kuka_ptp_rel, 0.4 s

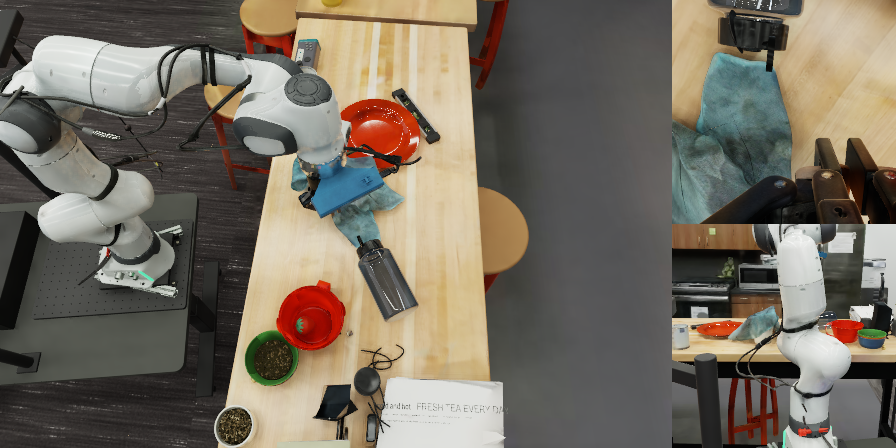R joints -68 -11 55 -106 7 107 -128, 557 -89 218, 11 -6 -99, -91 -40 -8, 12. Camera 527 -544 1040, 3 45 -89, 100 -8 0

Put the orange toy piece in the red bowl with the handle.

PTP_REL {A1 -2.93, A2 1.08, A3 -1.59, A4 -0.23, A5 -0.59, A6 -0.77, A7 3.01}
GRIP(0.0)
